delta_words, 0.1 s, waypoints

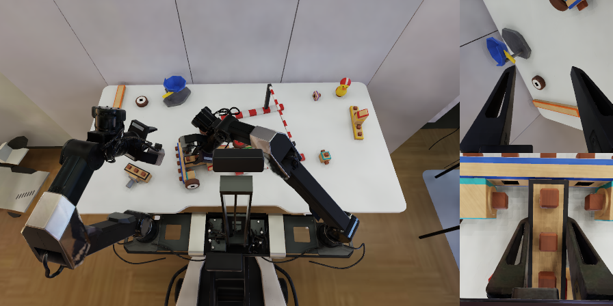R -145 819 418, -60 79 -12, -22 -1 98, 31. L -253 643 402, 30 73 61, -41 68 -61, 48. Camera 859, -2 88 47, 100 2 0

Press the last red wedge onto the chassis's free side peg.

R left 1 down 3 away 1 tipaway 0 close 31 L right 0 tipaway 0 open 1
